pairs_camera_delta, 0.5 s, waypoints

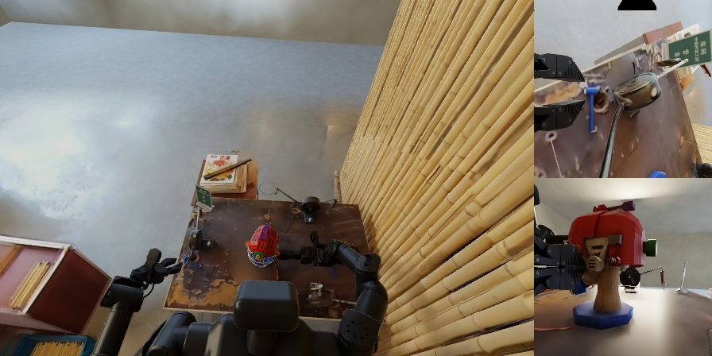R 43 368 1225, -100 -3 -3, -4 66 75, 0. L -433 411 1230, 29 5 96, 87 41 -28, 31. Camera 1261, 2 -66 -75

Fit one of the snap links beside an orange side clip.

R: position x=+57 y=+5 z=-1 rotation rx=+0.0 ry=+0.6 rz=-0.5 | L: position x=+0 y=-2 z=+1 rotation rx=+0.2 ry=+0.0 rz=+0.0 grip=+1
